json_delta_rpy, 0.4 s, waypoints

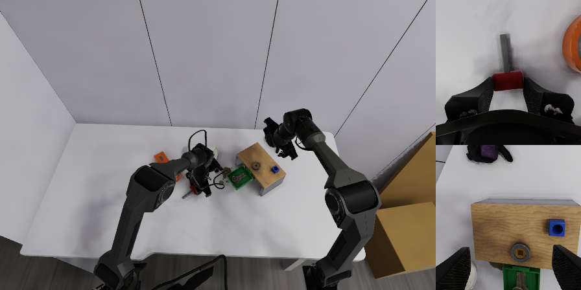R 409 -195 205, 26 6 -96, -82 -52 -25, 71. L 335 96 14, -10 17 -98, 86 51 0, 40. Camera -116 30 977, 56 -2 -83, -2 -100 1

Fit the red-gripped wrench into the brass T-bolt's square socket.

{"right": {"position": {"x": -0.2, "y": -0.1, "z": 0.0}, "grip": 0.70}, "left": {"position": {"x": 10.9, "y": -9.6, "z": 38.1}, "rotation": {"roll": -4.1, "pitch": -10.2, "yaw": 1.3}, "grip": 0.00}}
